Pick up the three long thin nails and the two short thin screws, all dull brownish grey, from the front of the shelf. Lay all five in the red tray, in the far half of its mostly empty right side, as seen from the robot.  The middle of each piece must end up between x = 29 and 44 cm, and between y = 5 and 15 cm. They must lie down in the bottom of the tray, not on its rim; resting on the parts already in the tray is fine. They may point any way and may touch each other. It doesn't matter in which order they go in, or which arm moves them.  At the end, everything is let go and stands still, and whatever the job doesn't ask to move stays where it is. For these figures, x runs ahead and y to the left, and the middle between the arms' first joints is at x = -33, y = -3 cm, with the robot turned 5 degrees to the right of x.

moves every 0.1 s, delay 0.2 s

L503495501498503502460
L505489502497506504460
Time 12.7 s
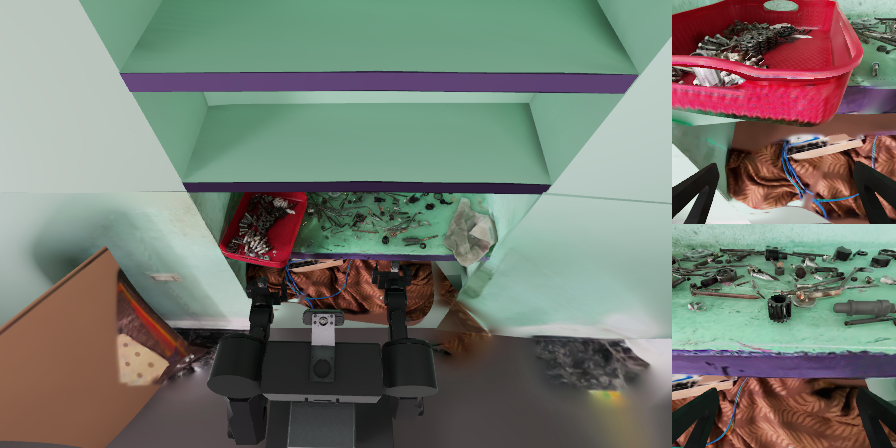C557 R555813405500534594600501500099e566812285 L441813390502534594600500498099e429810269

L510477504496510507460
L513467507495514509460
L517458511497516509475
L516459510497515510492
L518463510496516510500
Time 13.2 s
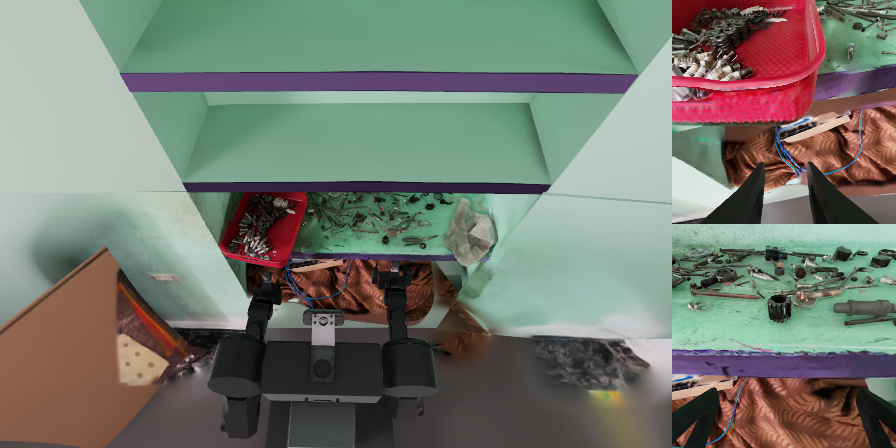C557 R555813405500534594600501500099e566812285 L446809389513548587598507482026e422809276

L519465511496516510500
L520468515496515511500
L523472516495515510500
L524478518495516510500
L522484521495515510500
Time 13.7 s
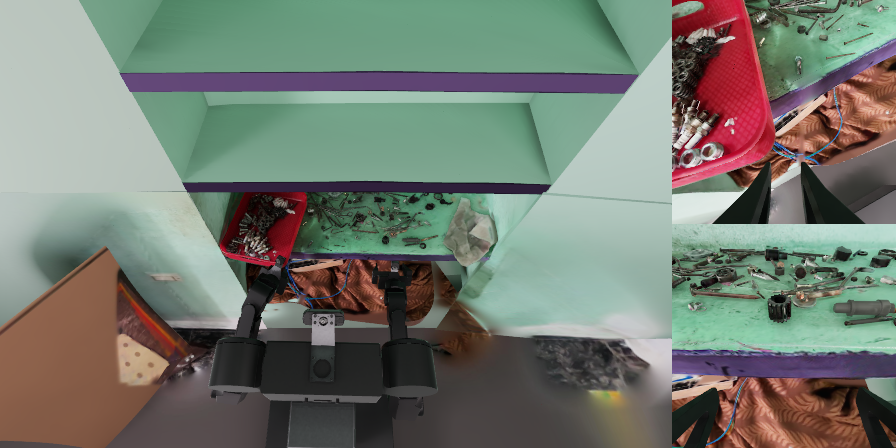C557 R555813405500534594600501500099e566812285 L457796393527563573587517453021e412807299

L522493523493514510500e483475560
L522497524492514511500e482469561
L518502524492515513500
L520502525492514511500
L521505525491513511500e497464553
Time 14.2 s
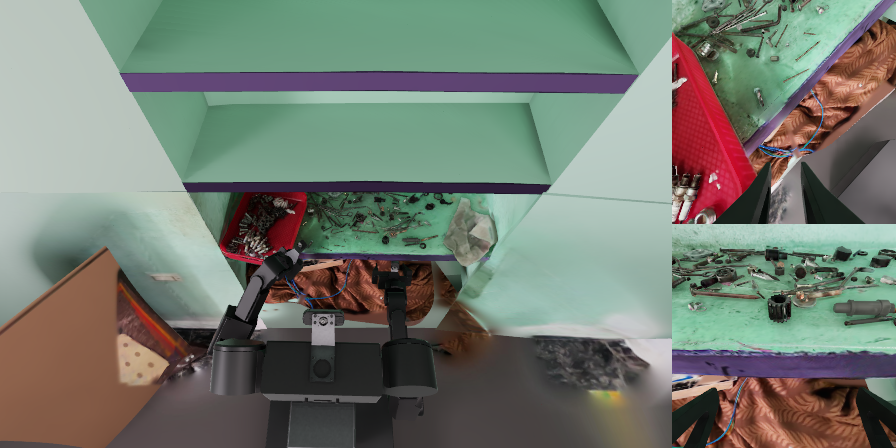C557 R555813405500534594600501500099e566812285 L472790400535576555566522428021e407797328

L524503526491514510500e495455556
L519503526492514513500
L513505528492512513500
L517506526491513511500
L519505526491513511500e519453544
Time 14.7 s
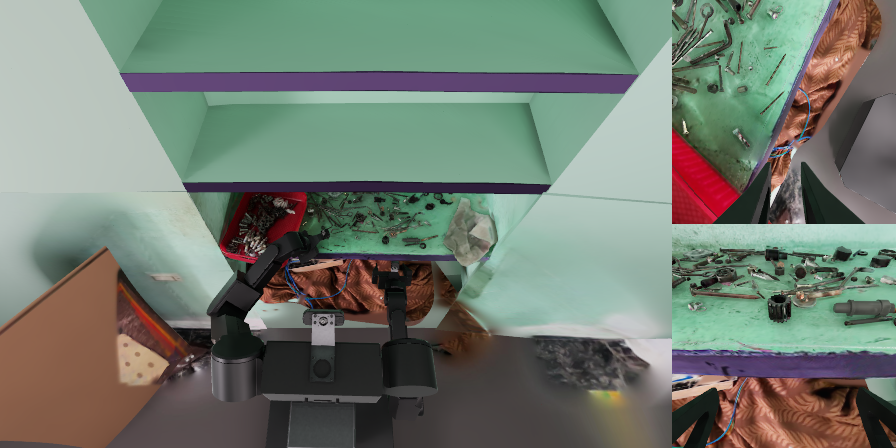C557 R555813405500534594600501500099e566812285 L485791409534588532539518410021e409780353

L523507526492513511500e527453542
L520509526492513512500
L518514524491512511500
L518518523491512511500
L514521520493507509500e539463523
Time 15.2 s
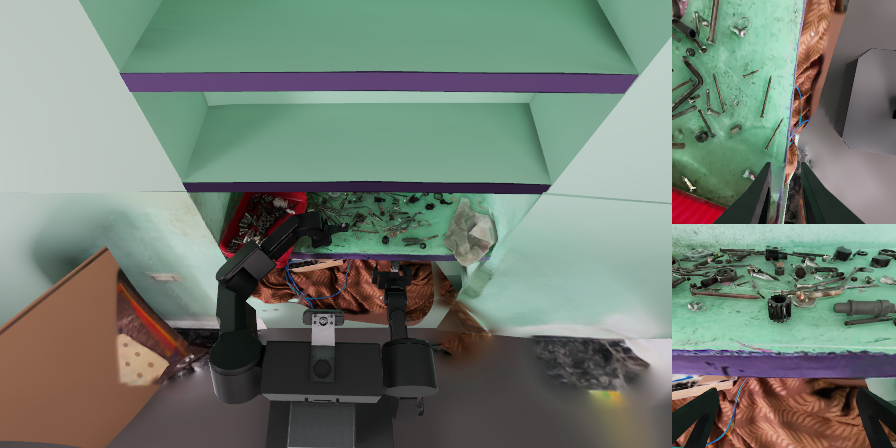C557 R555813405500534594600501500099e566812285 L496795419523597510509508401021e420760372

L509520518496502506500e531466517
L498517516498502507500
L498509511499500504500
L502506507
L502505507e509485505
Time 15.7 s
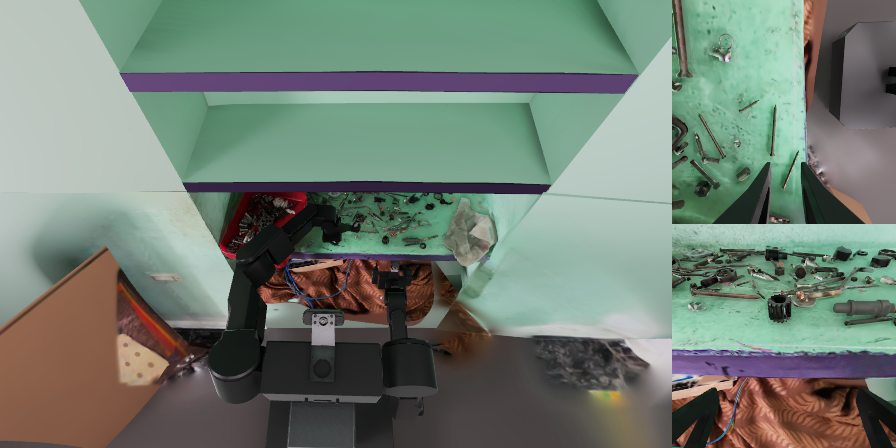C557 R555813405500534594600501500099e566812285 L503805425514599498496498400021e436748380

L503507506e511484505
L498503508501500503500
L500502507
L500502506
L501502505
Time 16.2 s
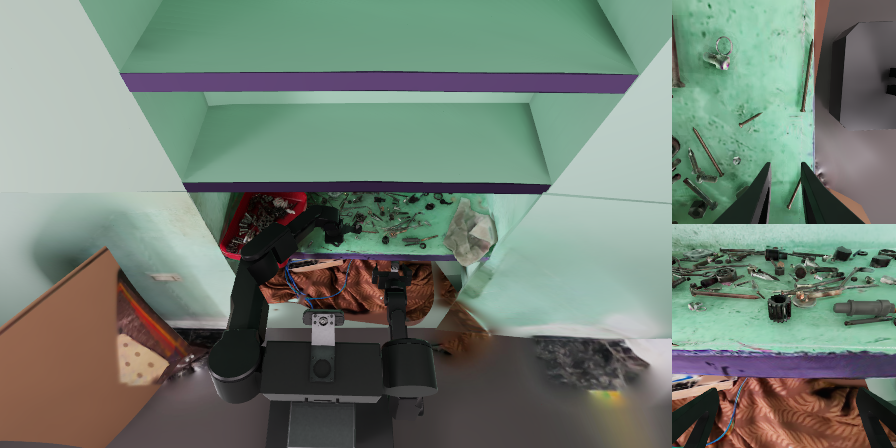C557 R555813405500534594600501500099e566812285 L505810426514599497496498400021e441745381

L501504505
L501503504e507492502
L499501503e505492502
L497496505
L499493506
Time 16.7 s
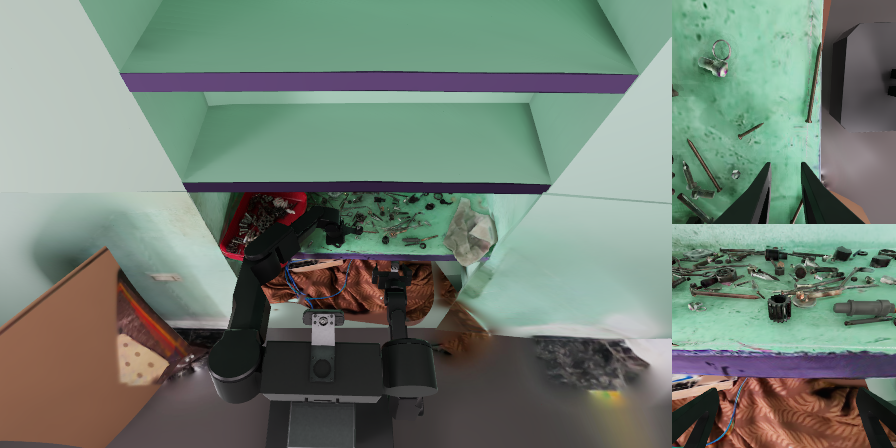C557 R555813405500534594600501500099e566812285 L506813426514599497496498400021e443745381

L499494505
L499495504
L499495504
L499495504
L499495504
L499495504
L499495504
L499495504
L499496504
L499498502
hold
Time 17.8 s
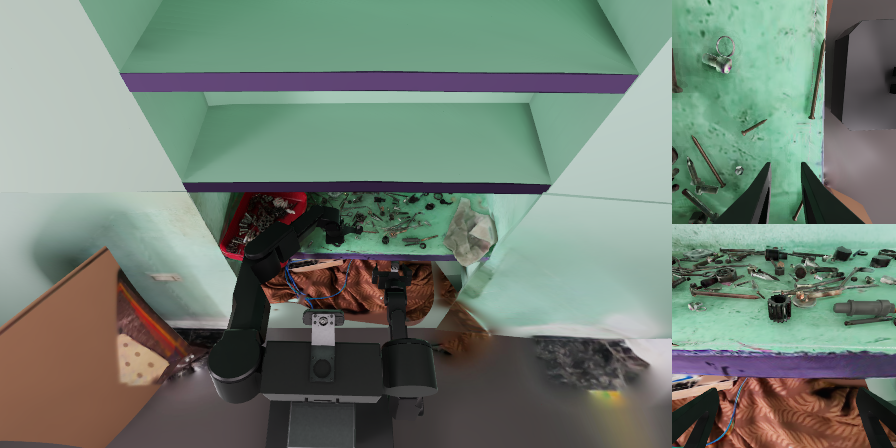C557 R555813405500534594600501500099e566812285 L505812427513599498496499400021e444744382

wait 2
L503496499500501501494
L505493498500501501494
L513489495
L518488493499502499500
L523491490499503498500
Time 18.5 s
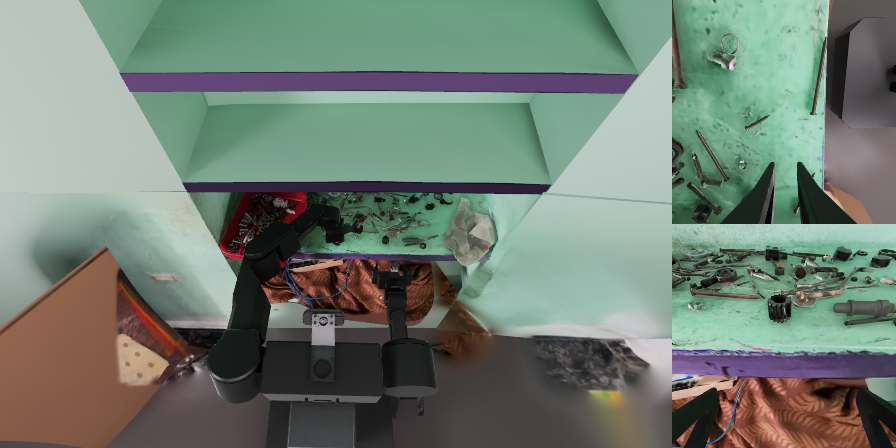C557 R555813405500534594600501500099e566812285 L505811427511599498497498400016e444743382

L522495492
L517498492499502499500e510493502
L511500493e508492502
L505502498
L506503498
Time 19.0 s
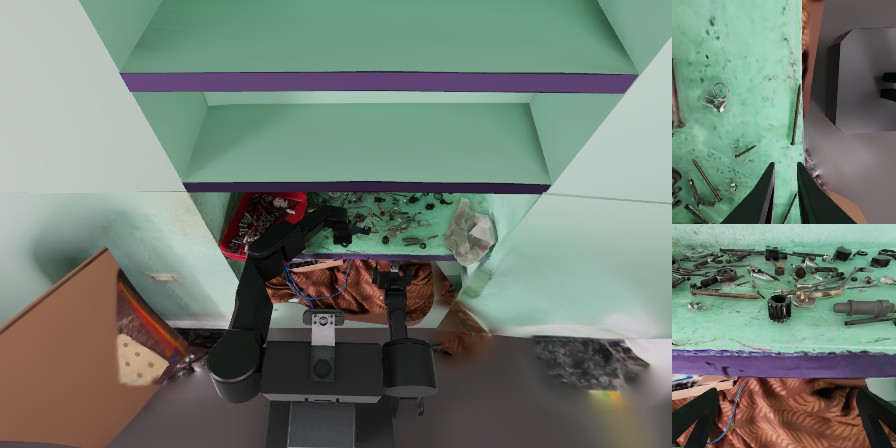C557 R555813405500534594600501500099e566812285 L513809424513599496495496400016e448742382

L507505497
L508507495
L504506497
L502507498e506498500
L502509498e507498500
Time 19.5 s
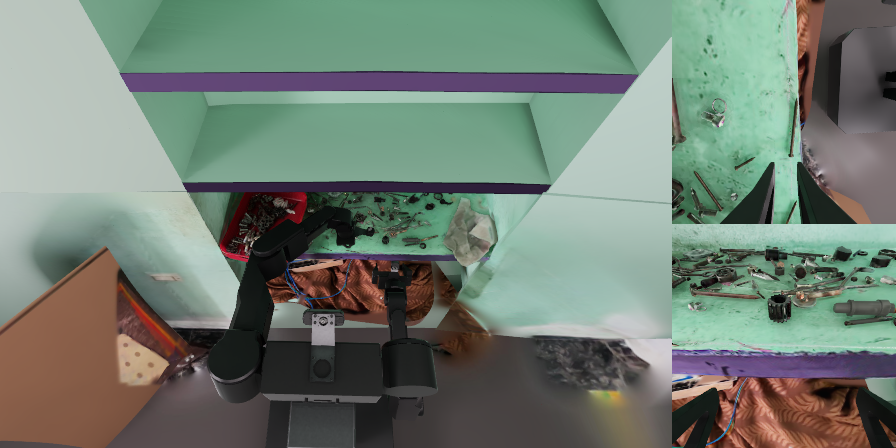C557 R555813405500534594600501500099e566812285 L516809423513599497494497400016e450741382

L501506498
hold
hold
hold
hold
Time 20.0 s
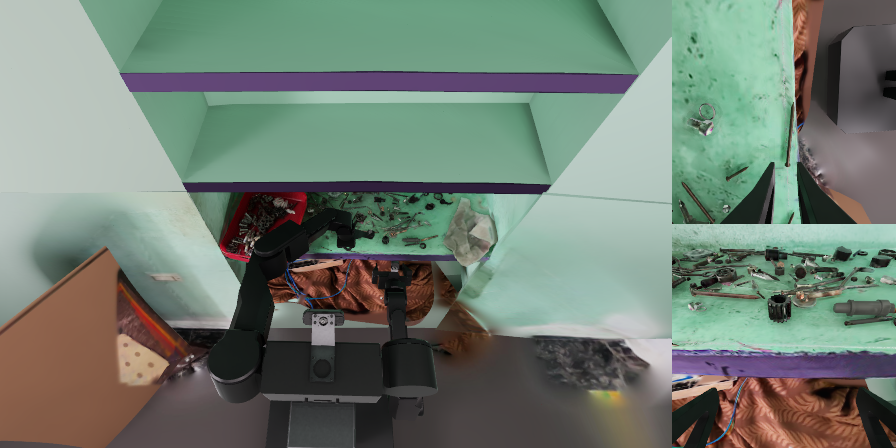C557 R555813405500534594600501500099e566812285 L516812422512599496493497400016e451741382

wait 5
L501502499
L501503499
L501505498
L501506498
L501508497
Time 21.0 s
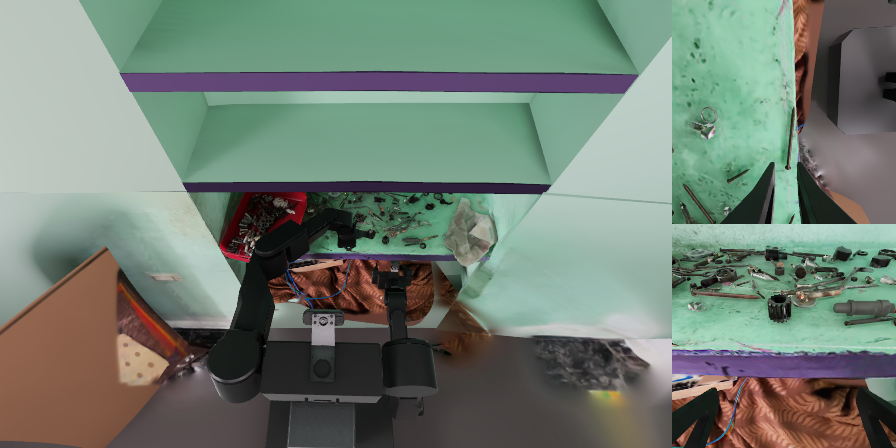C557 R555813405500534594600501500099e566812285 L517812422513599496494497400016e452740382

L499509498
L498510498
L497510498
L498510497
L499511497
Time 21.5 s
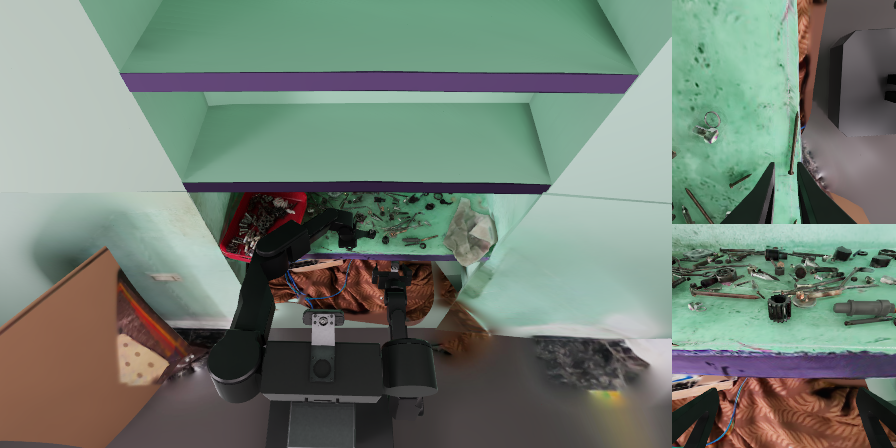C557 R555813405500534594600501500099e566812285 L517812423513599497494498400016e453740382

L499513496
L498513495
L497514494
L497515494
L498514495
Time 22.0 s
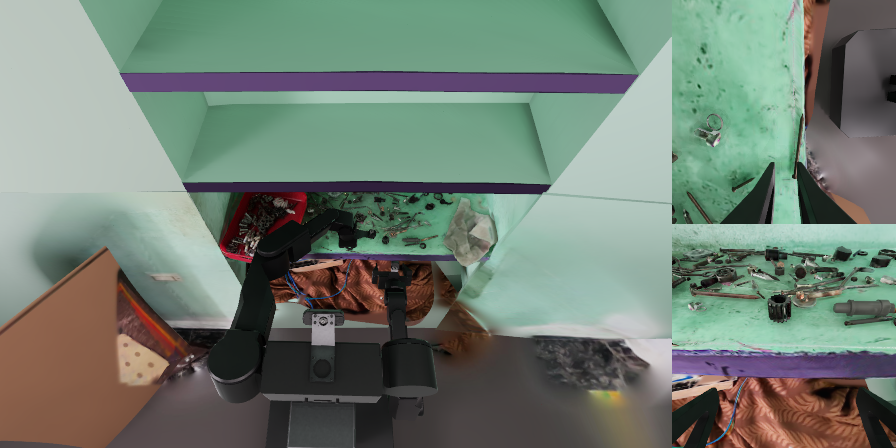C557 R555813405500534594600501500099e566812285 L518813423513599498494498400016e454741382

L498514495
L499514494
L498515494
L498516494
L500500500500500500500
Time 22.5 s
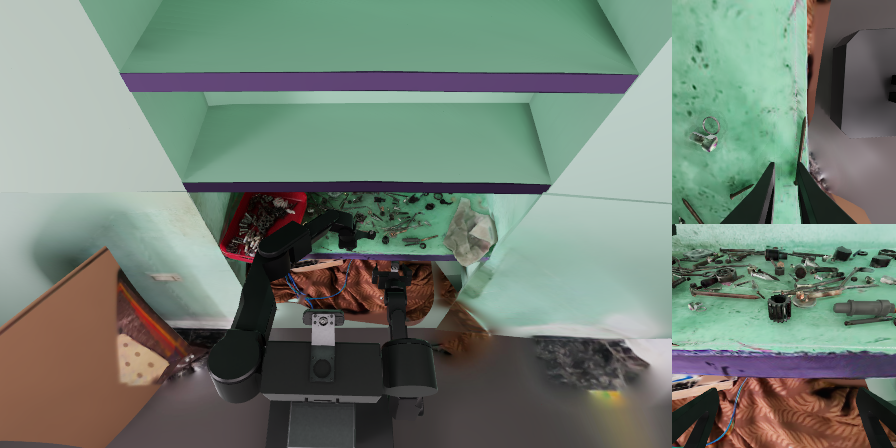C557 R555813405500534594600501500099e566812285 L518815424514599498494499400016e454741382

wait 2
L500503498
L500505498
L500506498
L499505498500500500484
L499504499500500500484
L498504499
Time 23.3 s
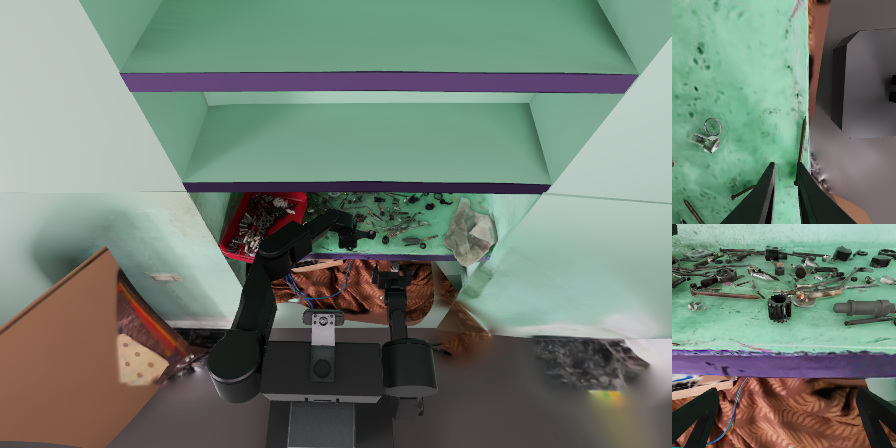C557 R555813405500534594600501500099e566812285 L518815424514599498494499400009e455741382

L499504498
L499504498
L499504498
L498500498
L498497498
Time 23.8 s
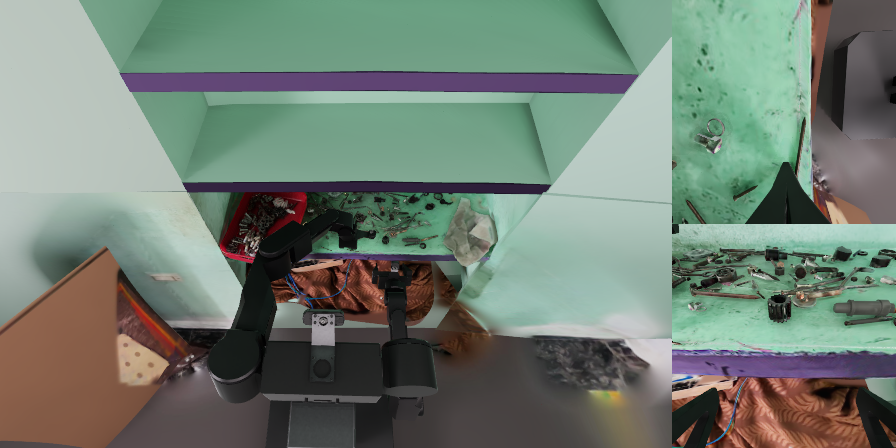C557 R555813405500534594600501500099e566812285 L518815424514599498494499400000e455741382

L497492499
L497488499
L495485502
L491483505
L489488505
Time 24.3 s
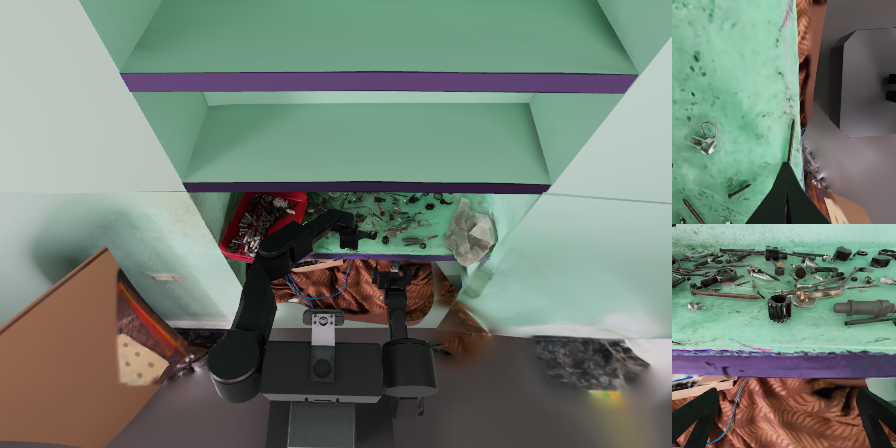C557 R555813405500534594600501500099e566812285 L519813423513599497493498400000e454741382

L492492504
L494495502
L495497502
L495497503
L495498503
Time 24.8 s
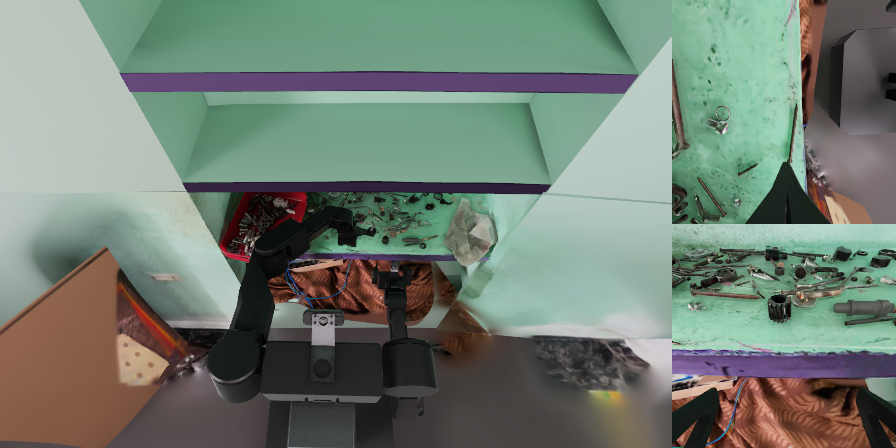C557 R555813405500534594600501500099e566812285 L517809423513599497493498400000e452739383

L494498503
L495498503
L494498503
L494498503
L494498503
L494498503
L495498503
L496498502
L499498501
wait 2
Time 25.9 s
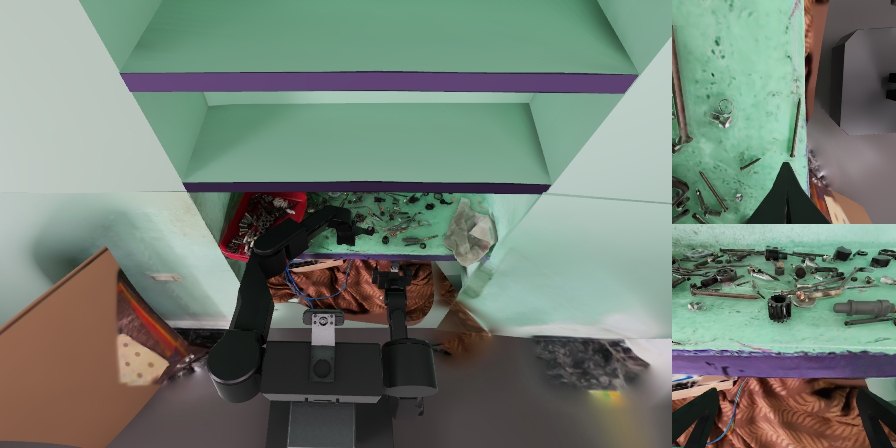C557 R555813405500534594600501500099e566812285 L516809424513599498494499400000e451739383

L501502498500502500518
L503506497500504500518
L504510496501504501514
L504512496501503502500
L505514494500503501500
L505511495
L503512494
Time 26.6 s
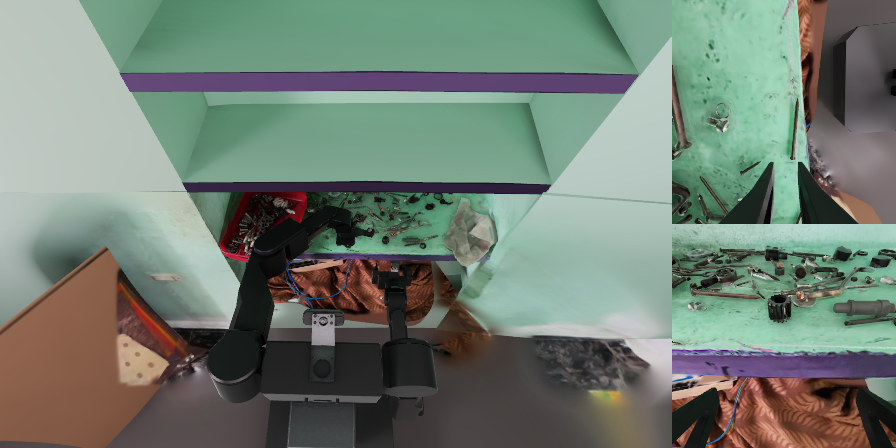C557 R555813405500534594600501500099e566812285 L516810424514599499489500401017e452739383

L503515494499502502500
L503517493499502502500
L504516493
L502515493
L502512494
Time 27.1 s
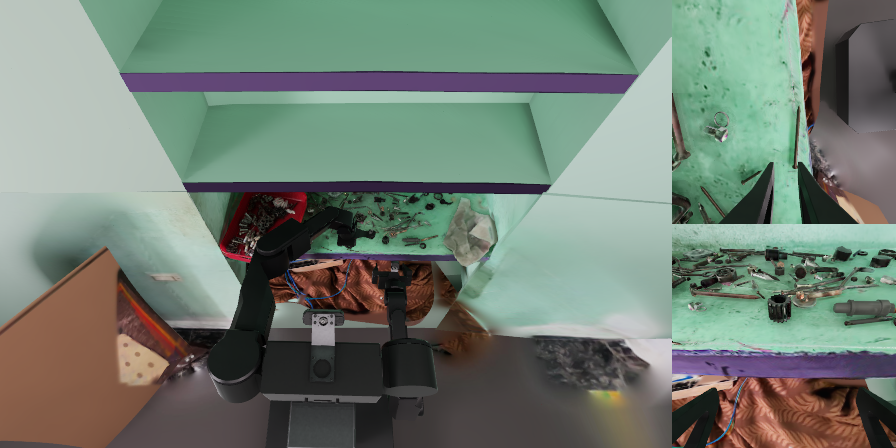C557 R555813405500534594600501500099e566812285 L517812424514599500487501401017e453739382

L502511494
L503511493
L503511493
L503511493
L503510493
L503510493
L503510493
L503510493
L503510493
L502508495
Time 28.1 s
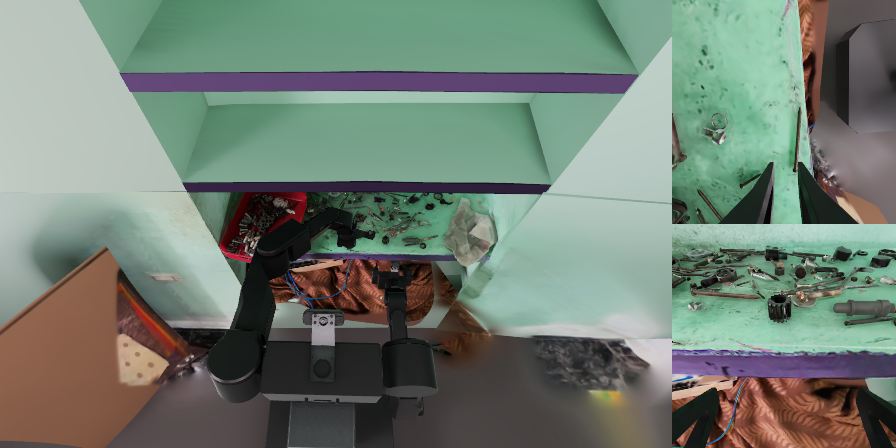C557 R555813405500534594600501500099e566812285 L517813424513599500487501401017e454739382

L500504498
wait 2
L499502499
L499504498
L499505497
L498506497
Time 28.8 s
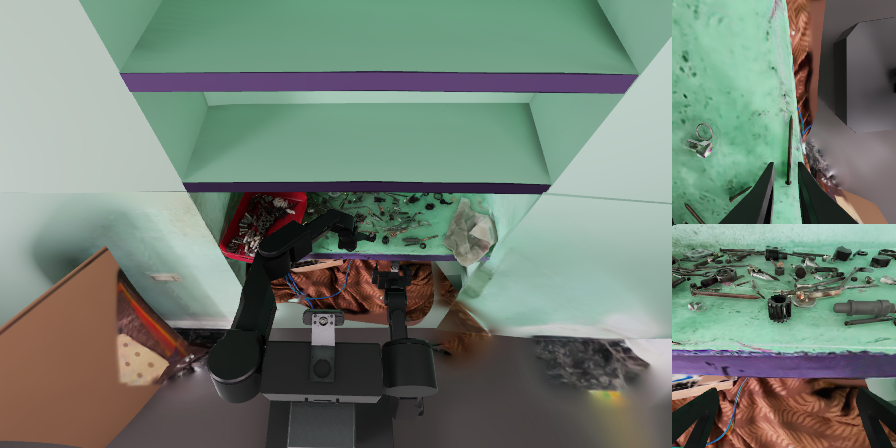C557 R555813405500534594600501500099e566812285 L518815423513599499487500401017e455741382

L498506499
L500500500
hold
hold
hold
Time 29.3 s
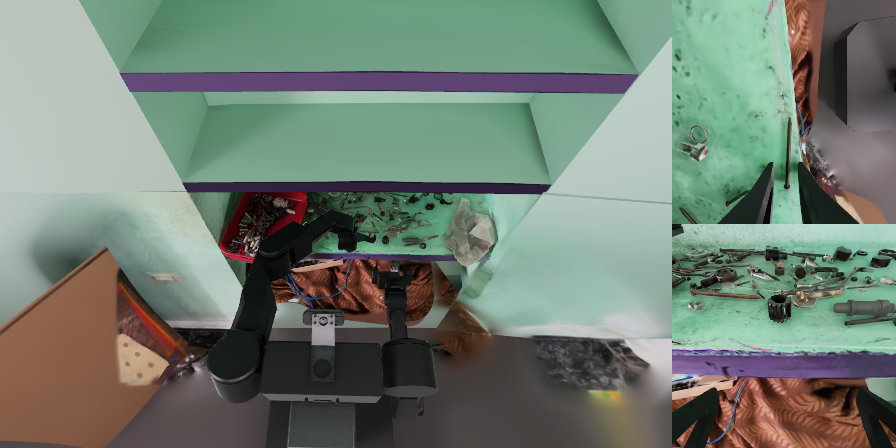C557 R555813405500534594600501500099e566812285 L518816422513599499487500401018e455741382

L502501499
L501503500
L501502499500500500482
L501502499500500500482
L500502499500500500495
L500502499
L500502499
L500502499
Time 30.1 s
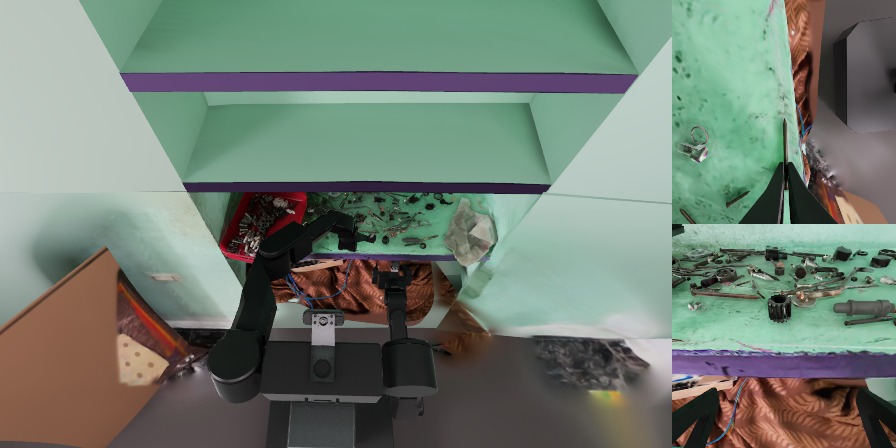C557 R555813405500534594600501500099e566812285 L518816422513599499487500401003e455741382

L500499499
L500495499
L498490501
L498484501
L496481503
L492480507
L491481510
L494483509
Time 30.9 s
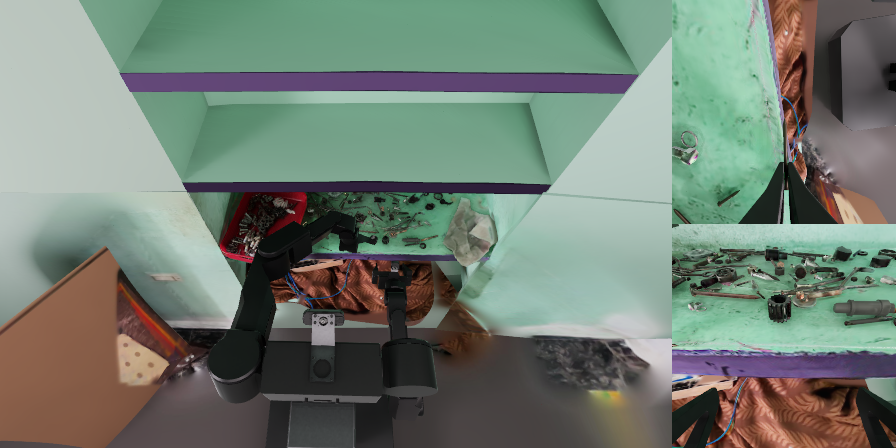C557 R555813405500534594600501500099e566812285 L518814420512599497485498401003e454741382

L497487506
L497489506
L497490507
L496490507
L497492506
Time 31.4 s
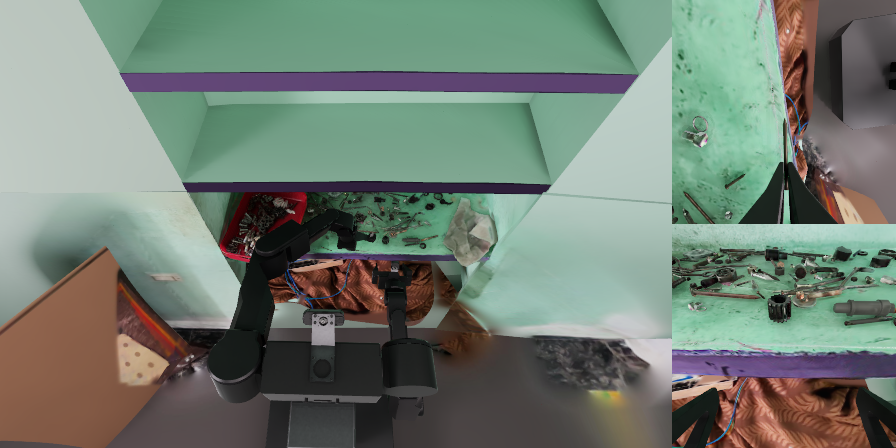C557 R555813405500534594600501500099e566812285 L517812421512599497486499401003e452740382

L498495504
L498495504
L498495504
L498495504
L498494504
L498495503
L498497502
hold
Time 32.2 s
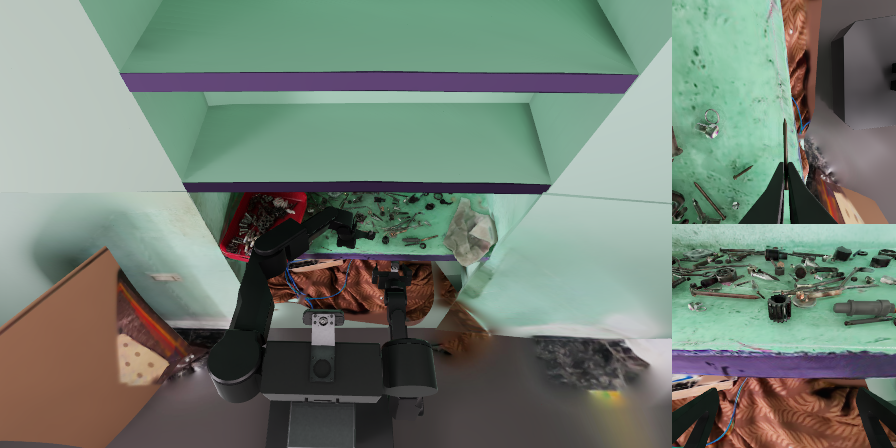C557 R555813405500534594600501500099e566812285 L516810422512599498486500401003e451739383

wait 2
L495497502500498500497
L491495504500496500497
L480491510501492499497
L473488513501489499497
L467486513500488499497
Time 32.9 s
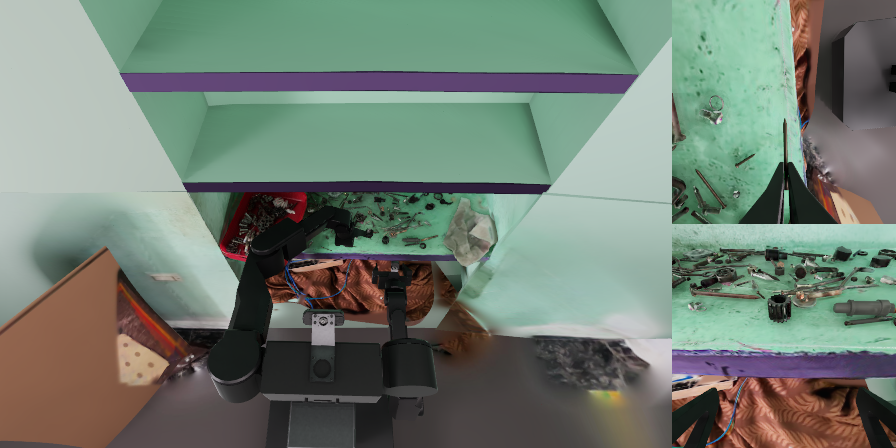C557 R555813405500534594600501500099e566812285 L513808423513599498491500400003e448738383

L469486513501487499497
L475487511501490500497
L475487509500491499497
L474486512501488499497
L471488512501488499497
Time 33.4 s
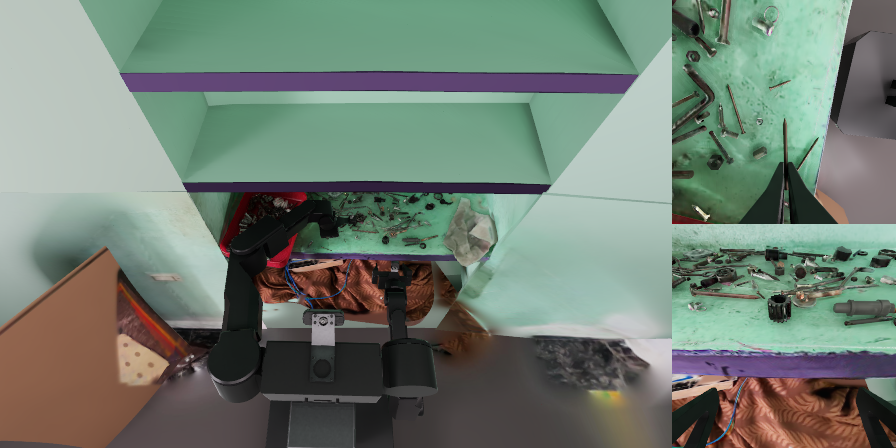C557 R555813405500534594600501500099e566812285 L498802430513599502513500401003e434736382

L471488511500489499497e480486497
L471487511500488499497e482484497
L469488513502489502497
L469492512501489501497
L470494511500488500497
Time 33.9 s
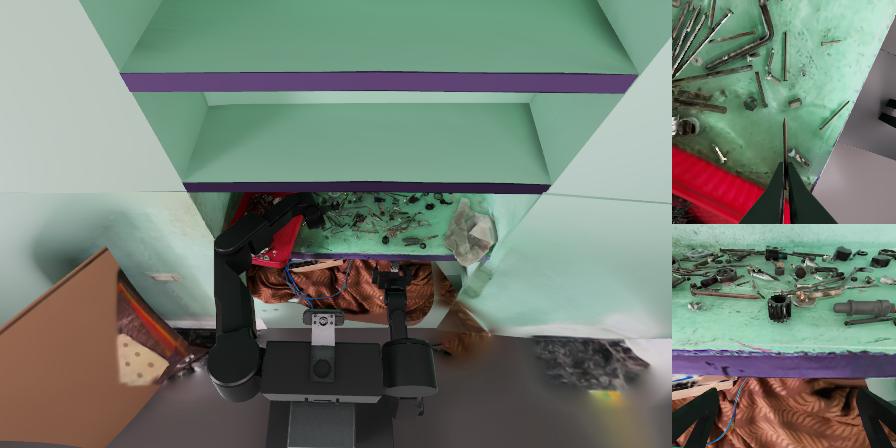C557 R555813405500534594600501500099e566812285 L484795437515599506535500406003e424732381

L472492512500488499497
L469492514500488499497
L467494515500487500497e489489496
L469497513500488500497e492489497
L467503513501488502497
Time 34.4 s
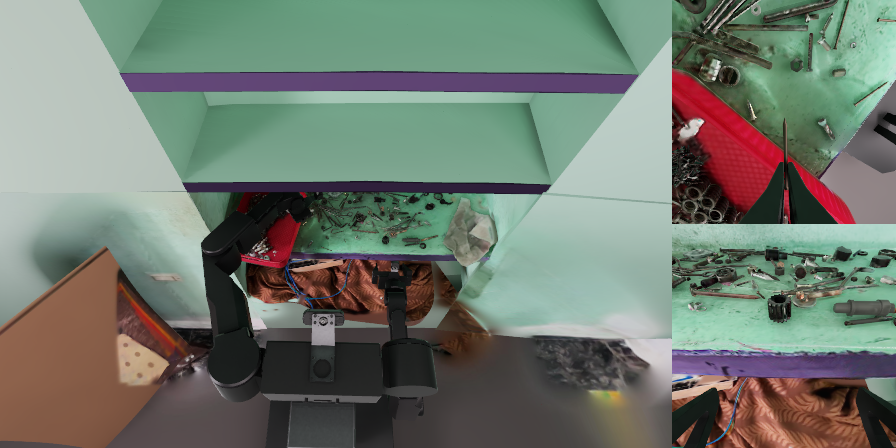C557 R555813405500534594600501500099e566812285 L470792442515599508553499415003e416729378

L469511513500487501497
L473524509499487501497
L477534507499486500497
L485543499498489501497
L489543496497492502497
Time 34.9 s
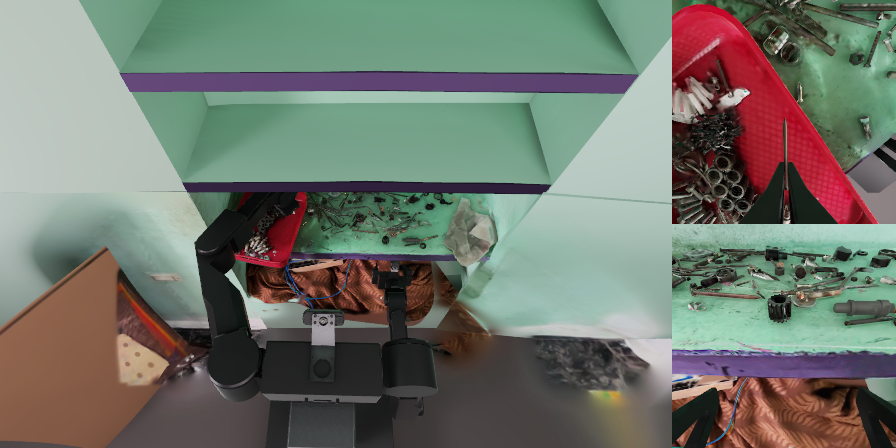C557 R555813405500534594600501500099e566812285 L458792450514598514570500429003e413728377

L495534496498495501497
L496525498499496501497
L498523496
L499523496
L501522496
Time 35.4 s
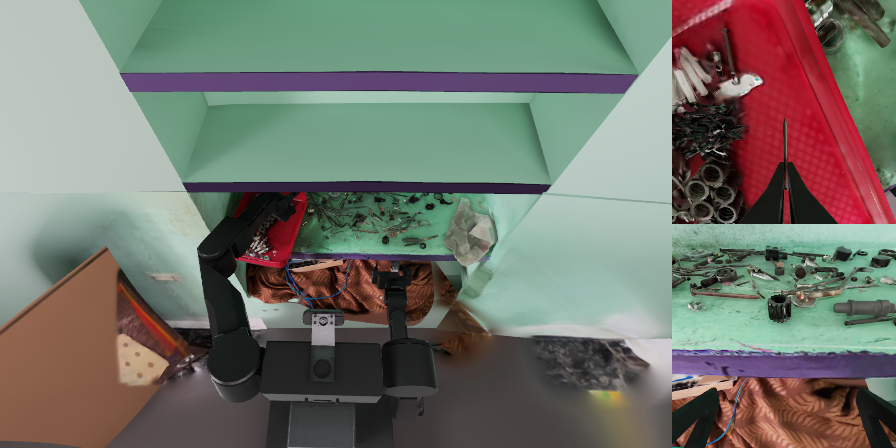C557 R555813405500534594600501500099e566812285 L453804451513598515578499438003e413734377

L504521496
L505520496
L503518496
L502518495
L503518496
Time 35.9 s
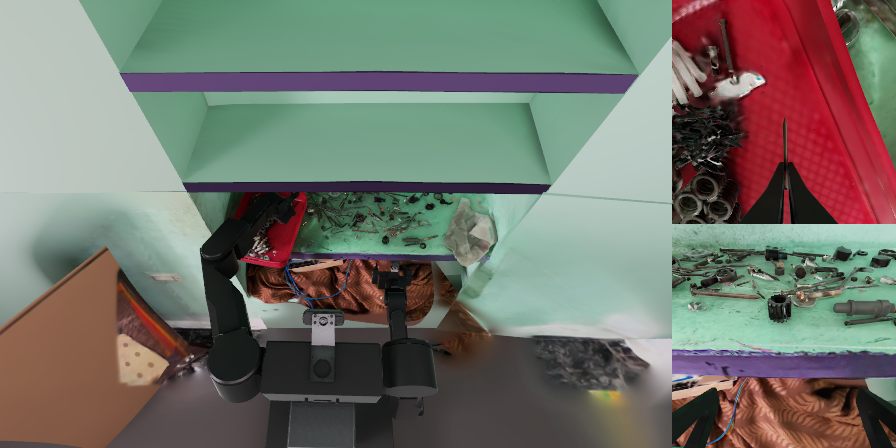C557 R555813405500534594600501500099e566812285 L453808451513598515579499439003e414736377

L504517495
L504515495498500502514
L504512495498500501511
L505512496498501501508
L505512496
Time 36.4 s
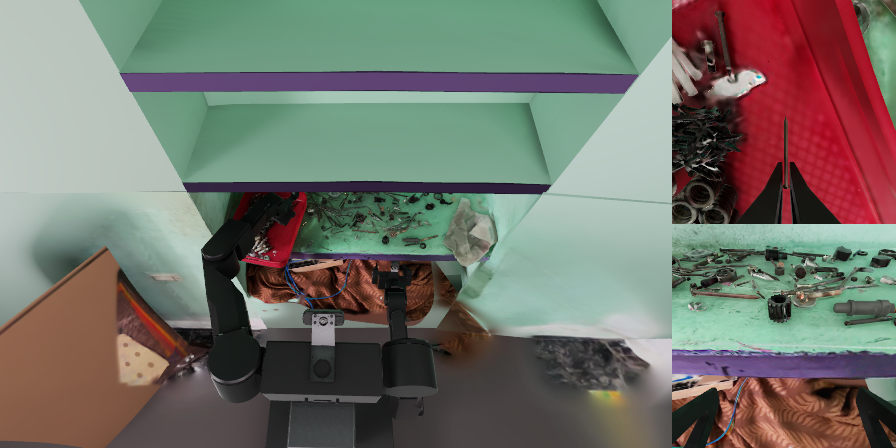C557 R555813405500534594600501500099e566812285 L452810451512598515579499439009e415737377

L504512496
L504511495
L504511495
L505511495
L504511495
L504511495
L504511495
L504511495
L504511495
L504510496
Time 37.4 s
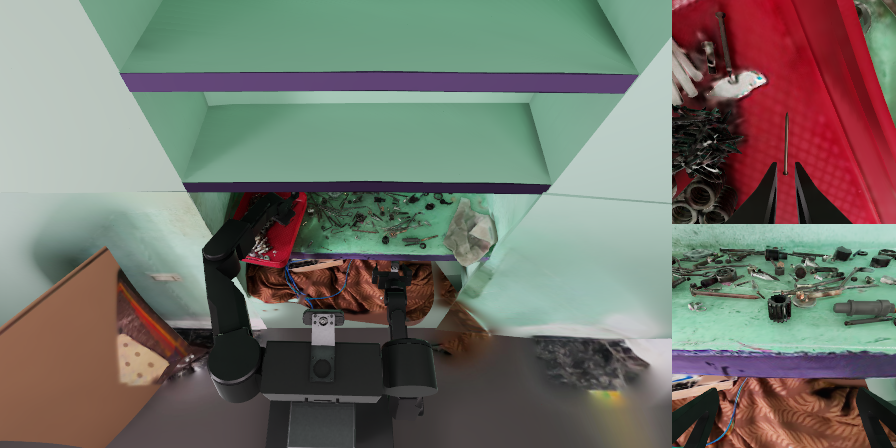C557 R555813405500534594600501500099e566812285 L452811451512598515579499439013e415737377

L504508497
L503507497
L503507497
L503507497
L503507497
L503508497
L503508497
L502506498
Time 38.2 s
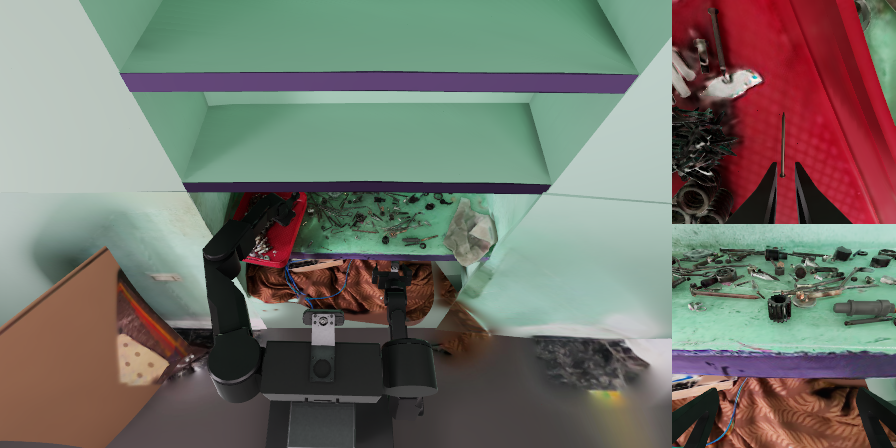C557 R555813405500534594600501500099e566812285 L453812451512598514579499439013e416737377

L500505498
L500504499
L501504498
L500505499
L501504498
L500504498
L501504498
L500504499
L500504499
L501498498
L501492498
L501478499500507501500
L503467500501513500500
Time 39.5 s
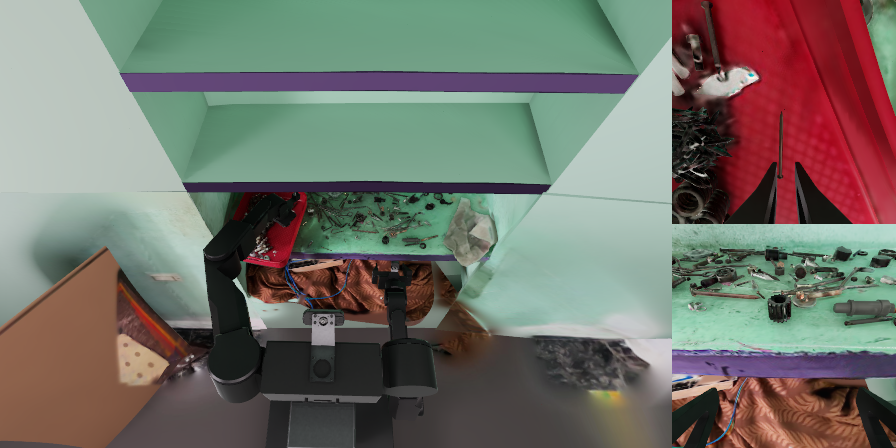C557 R555813405500534594600501500099e566812285 L453812450511599513579499439013e416737377

L501454504503514500510
L500453502502515501510
L511464495501517501505
L519473491501517501500
L527485485501518500500
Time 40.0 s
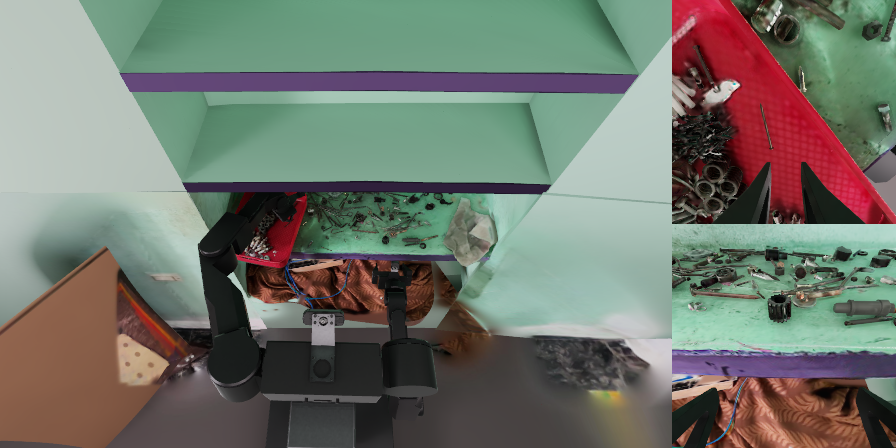C557 R555813405500534594600501500099e566812285 L456798448513599509561499421022e414730378

L531491483501518500500
L521495488501512501500
L522498489501512501500
L529501485501517501500
L527500488501513501500
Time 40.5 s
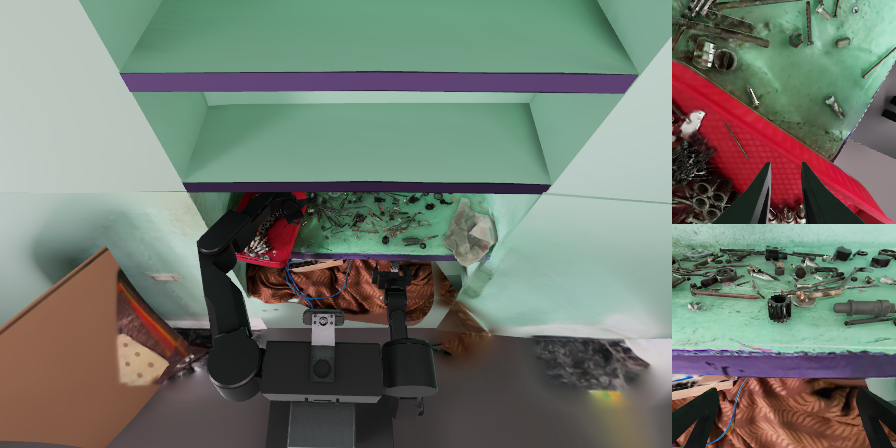C557 R555813405500534594600501500099e566812285 L466794440514599505539499408022e415727378

L528504487500513501500
L527509484500517501500
L523508487500513501500
L524511487500513501500e516500505
L525517484500516501500
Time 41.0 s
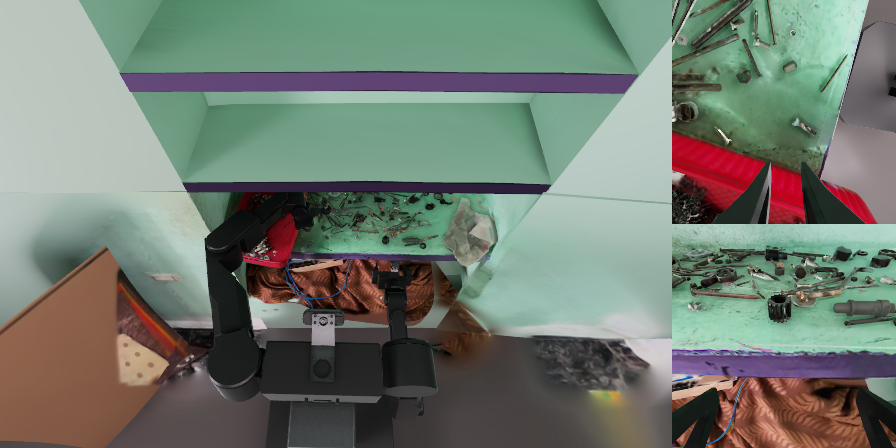C557 R555813405500534594600501500099e566812285 L477796434514599502515500401022e420728380

L520513487500512502500
L520515489499511500500
L515520489499512501500
L516522488499510501500
L510515492499507501500
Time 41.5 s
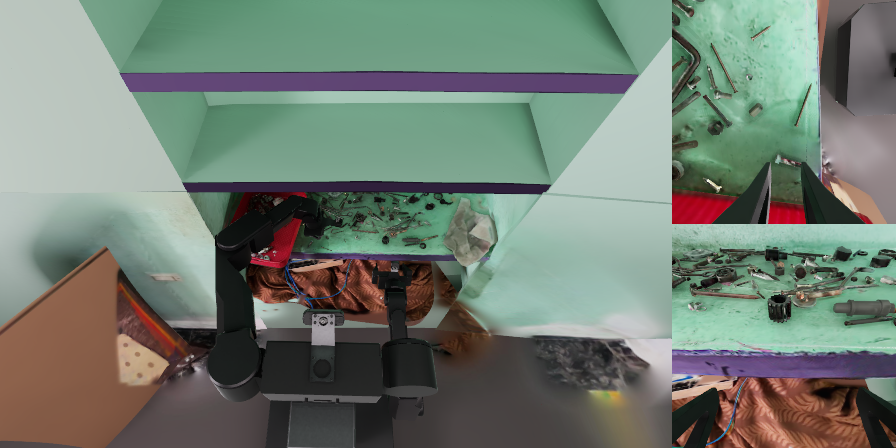C557 R555813405500534594600501500099e566812285 L487801428514599500491501400022e427729382

L506512496499504501500
L504513499500503501500
L506514495499503500500
L505514495499503501500
L504512497499503501500
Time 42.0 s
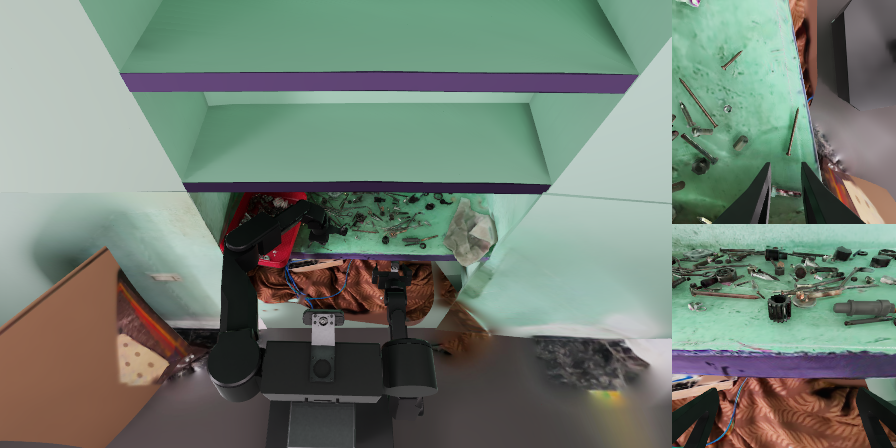C557 R555813405500534594600501500099e566812285 L492807425513599498480501402022e432732383

L504509498
L502510498
L501511498
L502510497
L502507497
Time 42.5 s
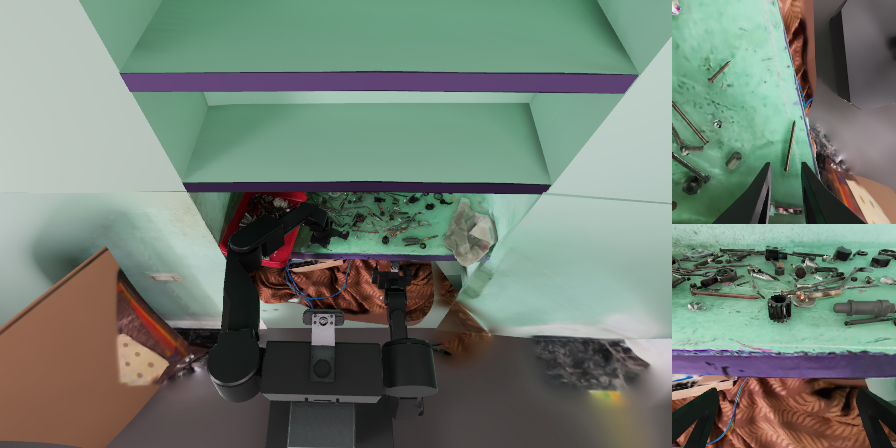C557 R555813405500534594600501500099e566812285 L493810425513599498477501403022e435733383

L501505498
L501504499
L501504499
L501504498
L501504498
L502504498
L501504498
L501504498
L501504498
L501504498
L501504498
L501504498
L501502499
hold
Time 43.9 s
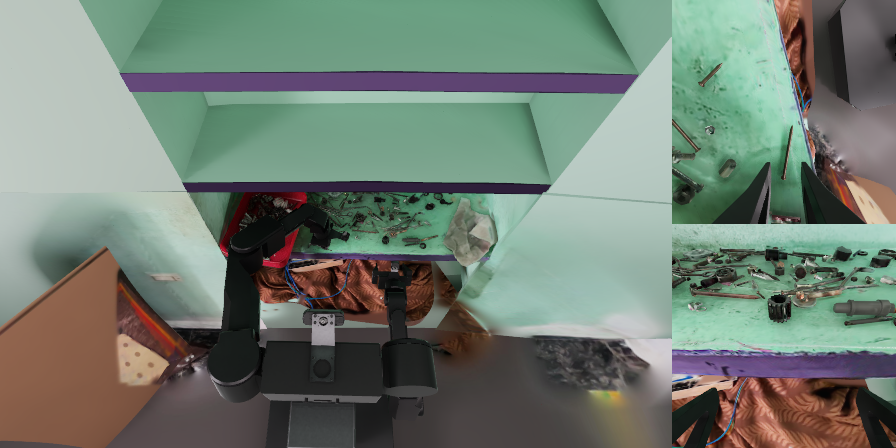C557 R555813405500534594600501500099e566812285 L493812424512599497477500403022e435735383

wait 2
L500502500
L501504500
L500506499
L500506499500498500500
L500505499
L500504498
